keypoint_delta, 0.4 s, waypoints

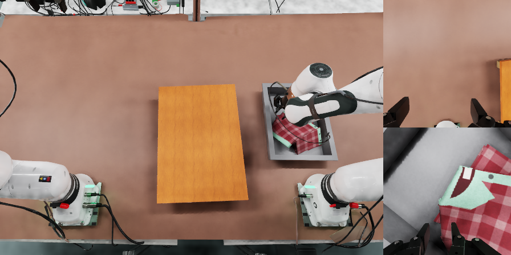R 407 978 428, 0 100 -1, 68 0 -73, 36. L -459 560 615, 3 99 -11, 99 -4 -12, 90. Camera 1038, -1 94 35, 100 1 0

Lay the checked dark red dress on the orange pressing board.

R504516496500500501501500502
